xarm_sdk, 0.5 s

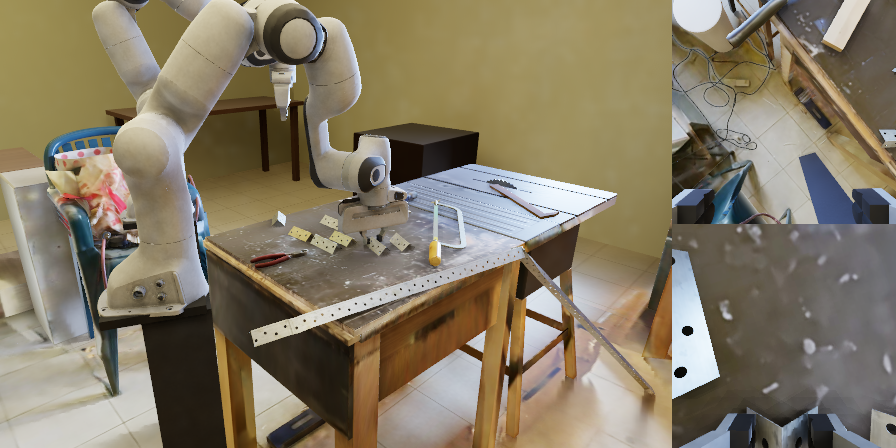R 524 -153 17, 2 -1 -100, 100 7 2, 28. L 404 369 290, 0 0 -100, -28 -96 0, 77. Camera 42 -1251 521, 30 88 -36, 95 -32 0
right.set_servo_cartesian([523.9, -152.5, 17.2, 179.1, 0.5, 93.9])
right.set_gripper_position(306)
left.set_servo_cartesian([403.8, 369.4, 290.3, -179.9, 0.1, -16.0])
left.set_gripper_position(835)

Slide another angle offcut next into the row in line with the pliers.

right.set_servo_cartesian([522.9, -99.2, -1.5, 180.2, -0.1, 102.9])
right.set_gripper_position(303)
left.set_servo_cartesian([403.9, 369.3, 290.4, -180.0, 0.1, -16.0])
left.set_gripper_position(849)
